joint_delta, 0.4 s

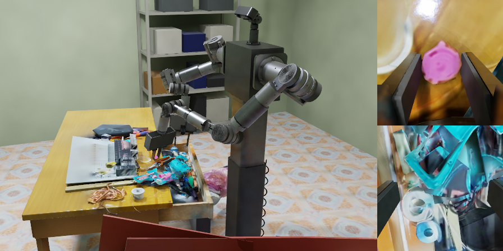R joints 153 -59 -158 -118 65 94 4, 305 -204 23, 17 18 -97, 95 -28 11, 61. L joints -124 -113 155 -64 -22 78 1, 477 -104 18, 12 -32 -94, -94 -35 0, 26. Camera 935 1682 855, -32 -88 -34, -94 34 0

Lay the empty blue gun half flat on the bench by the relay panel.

L500500500500500500500511
